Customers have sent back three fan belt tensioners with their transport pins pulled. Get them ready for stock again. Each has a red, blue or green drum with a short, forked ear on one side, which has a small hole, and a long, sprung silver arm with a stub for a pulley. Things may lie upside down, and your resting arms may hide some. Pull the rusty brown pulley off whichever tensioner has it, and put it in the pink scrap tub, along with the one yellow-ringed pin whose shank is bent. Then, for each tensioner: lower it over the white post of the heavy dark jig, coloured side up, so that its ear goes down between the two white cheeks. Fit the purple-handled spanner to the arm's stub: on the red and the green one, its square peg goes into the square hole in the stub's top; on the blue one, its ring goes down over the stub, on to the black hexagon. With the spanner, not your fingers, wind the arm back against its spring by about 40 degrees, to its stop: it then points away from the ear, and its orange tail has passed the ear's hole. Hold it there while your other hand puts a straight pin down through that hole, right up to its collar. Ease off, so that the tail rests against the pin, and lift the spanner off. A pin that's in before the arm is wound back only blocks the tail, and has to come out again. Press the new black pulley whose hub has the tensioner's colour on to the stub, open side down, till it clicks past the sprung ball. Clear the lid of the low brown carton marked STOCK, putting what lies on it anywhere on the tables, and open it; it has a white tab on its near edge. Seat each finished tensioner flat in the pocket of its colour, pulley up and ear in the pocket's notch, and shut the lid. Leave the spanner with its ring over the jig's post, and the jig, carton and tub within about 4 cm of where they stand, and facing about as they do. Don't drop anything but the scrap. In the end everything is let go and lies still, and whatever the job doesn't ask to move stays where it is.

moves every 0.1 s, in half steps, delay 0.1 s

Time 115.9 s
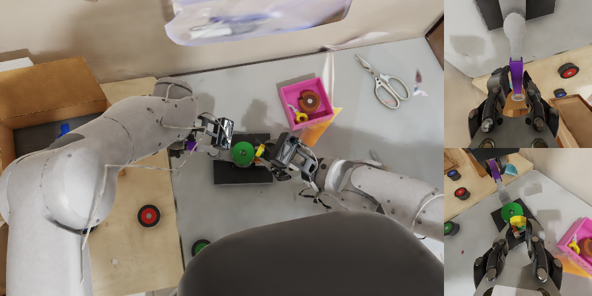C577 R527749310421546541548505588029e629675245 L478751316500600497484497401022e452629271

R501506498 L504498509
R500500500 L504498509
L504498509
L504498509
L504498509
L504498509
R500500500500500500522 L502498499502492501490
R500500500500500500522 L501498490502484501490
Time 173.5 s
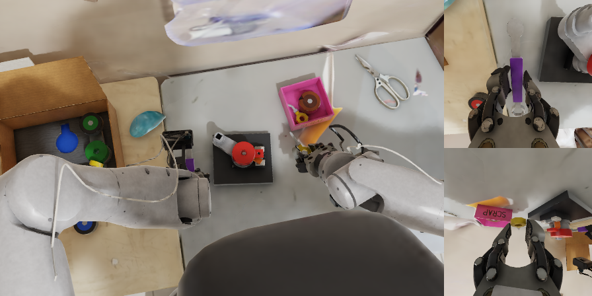C577 R551753311479587544415506447029e630670248 L482762300499593537600498507024e440638269

R463432501510480492490 L503480505500512500490
R475454502507488496490 L501486504500508500490
R473456501509486498490 L499484504500510500490
R468448498512480495490 L501480504499514502490
R465448499511482497490e495502505 L498480506499512502490
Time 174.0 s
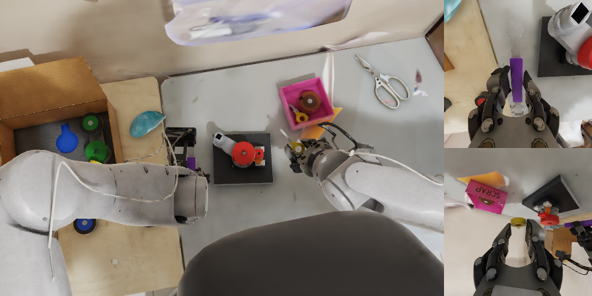C577 R544741311477585547424515437029e631667251 L482759300502593536600499498024e440633269

R463464499518486503490e497510495 L502478507500514500490
R455474497525486507490 L503474505499516502490
R453490490529486510490 L502470507499518502490
R453500490532486512490 L505468505500520500490e495468497
R473510485532460481490 L500468506499518502490e493470496
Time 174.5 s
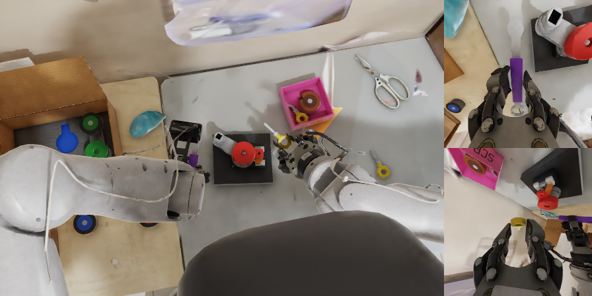C577 R534732312467571562432528433029e630668251 L483753301507594534599499483024e441625269

R493512488533438447490 L503470505500516500490
R503502503536432433490 L504472507502516499490
R503498505538432433490 L498478506500514500490
R503498505538432435490e499488512 L497480505499512502490
R501500502538432435490e499490510 L498478506501512502490
